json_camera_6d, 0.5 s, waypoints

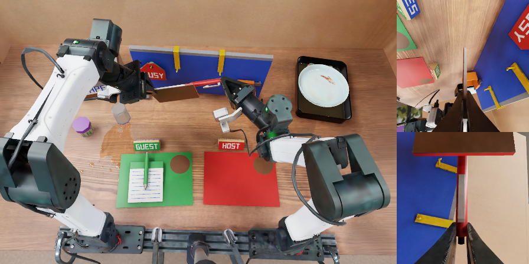R 78 -140 721, -65 -71 27, -17 -21 -96, 12. L -131 -114 709, 50 17 85, -7 -97 23, 5. Camera 799, 1 -45 -89
{"right": {"position": [0.078, -0.140, 0.721], "rotation": [-0.740, 0.672, -0.017, -0.170, -0.212, -0.962], "gripper": 0.012}, "left": {"position": [-0.131, -0.114, 0.709], "rotation": [-0.864, 0.171, 0.473, -0.066, -0.971, 0.229], "gripper": 0.005}}

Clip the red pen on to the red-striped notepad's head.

{"right": {"position": [0.068, -0.129, 0.713], "rotation": [-0.737, 0.676, -0.011, -0.175, -0.206, -0.963], "gripper": 0.000}, "left": {"position": [-0.131, -0.114, 0.709], "rotation": [-0.862, 0.166, 0.478, -0.066, -0.974, 0.219], "gripper": 0.000}}
